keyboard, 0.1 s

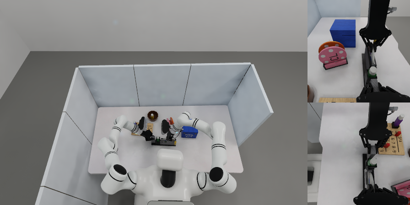R 80 1270 549, -28 96 1, 3 0 100, 6. L -29 1293 565, 65 76 -4, -5 0 -100, 16. Camera 1381, -1 82 57, 100 2 0

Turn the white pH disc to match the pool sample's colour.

R> d4 j4 x6 L> x16
